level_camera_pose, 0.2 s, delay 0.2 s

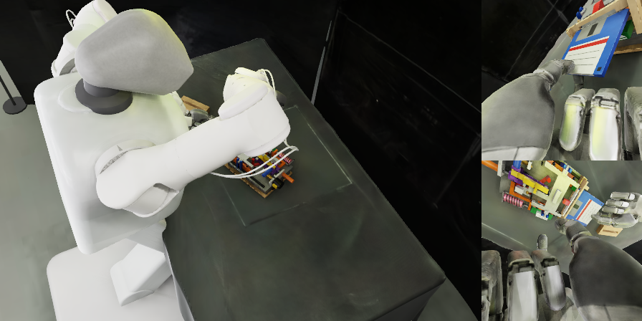R 73 1012 917, -3 99 -11, -86 -8 -50, 24, tips -48 -79 197, -45 -110 197, -27 -77 97, -8 -80 92, 11 -86 81. L -50 1154 1014, 97 7 -25, -8 100 -2, 4, tips -42 86 190, -44 98 189, -27 78 99, -5 79 94, 13 85 84. Camera 1223, 1 80 61, 100 -1 0
R518753479497599489414492450024t500500500i500500500m500500500r500500500l500500500 L488789504597507475492600498004t500500500i500500500m500500500r500500500l500500500

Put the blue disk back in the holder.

R518753479497599490414492450027t500499500 L485789506597507476492600498000
